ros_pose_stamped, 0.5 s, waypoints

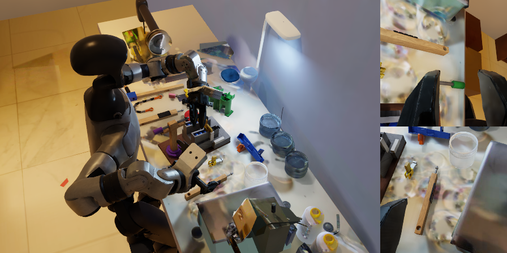R 171 -269 234, 72 34 -60, 41 -91 -2, 81. L 239 -51 168, -29 -83 -47, -80 -6 60, 27. Camera -43 -771 1028, 22 63 -75, 94 -33 0
right_pose: {position: {x: 0.1711, y: -0.2686, z: 0.2335}, orientation: {x: -0.876, y: -0.181, z: -0.435, w: 0.103}}
right_gripper: {position: 0.0814}
left_pose: {position: {x: 0.2394, y: -0.0513, z: 0.1685}, orientation: {x: 0.719, y: -0.467, z: 0.124, w: 0.500}}
left_gripper: {position: 0.0272}

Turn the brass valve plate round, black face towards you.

right_pose: {position: {x: 0.1711, y: -0.2685, z: 0.2335}, orientation: {x: -0.876, y: -0.182, z: -0.435, w: 0.103}}
left_pose: {position: {x: 0.2380, y: -0.0573, z: 0.1534}, orientation: {x: 0.738, y: -0.578, z: 0.043, w: 0.346}}
left_gripper: {position: 0.0265}
